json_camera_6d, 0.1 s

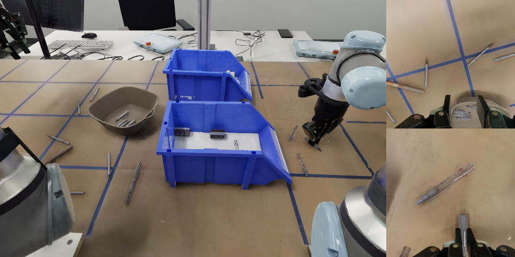R 375 39 682, 2 74 67, 93 -26 26, 9. L -504 -222 641, 24 73 64, 31 -68 67, 34. Camera 508, -2 -74 -67
{"right": {"position": [0.375, 0.039, 0.682], "rotation": [-0.367, -0.617, 0.696, 0.930, -0.258, 0.262], "gripper": 0.009}, "left": {"position": [-0.504, -0.222, 0.641], "rotation": [-0.921, -0.032, 0.389, 0.305, -0.679, 0.667], "gripper": 0.034}}

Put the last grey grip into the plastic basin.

{"right": {"position": [0.375, 0.030, 0.674], "rotation": [-0.367, -0.618, 0.695, 0.930, -0.259, 0.261], "gripper": 0.000}, "left": {"position": [-0.504, -0.222, 0.641], "rotation": [-0.921, -0.032, 0.389, 0.305, -0.679, 0.667], "gripper": 0.033}}
